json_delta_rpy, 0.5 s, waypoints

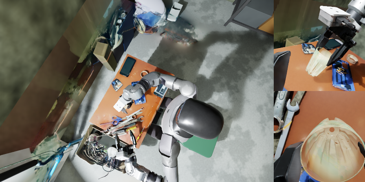R 281 48 93, 6 36 -93, 97 -23 -3, 51. L 201 193 191, 65 -76 -1, -71 -62 34, 77. Camera 173 94 933, 9 -19 -98, -90 -44 0

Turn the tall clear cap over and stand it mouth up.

{"right": {"position": {"x": 7.4, "y": 2.5, "z": -4.5}, "rotation": {"roll": -7.5, "pitch": 0.6, "yaw": -1.1}, "grip": 0.50}, "left": {"rotation": {"roll": 0.0, "pitch": 0.0, "yaw": -0.1}, "grip": 0.96}}
